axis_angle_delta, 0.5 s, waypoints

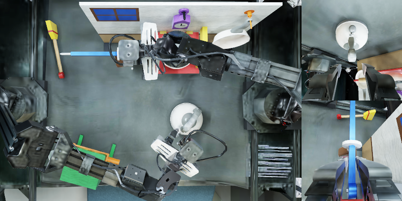R 157 53 197, 12 67 -73, 98 3 19, 13. L -97 -122 155, 55 -43 -71, 62 78 0, 46. Camera 1 2 868, 2 -2 -100, 1 -100 2

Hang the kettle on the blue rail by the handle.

right position: 0.0 0.0 0.0; gripper: 0.0
left position: 0.0 0.0 0.0; rotation: 0.46 -0.42 -0.78 0.1; gripper: 4.6
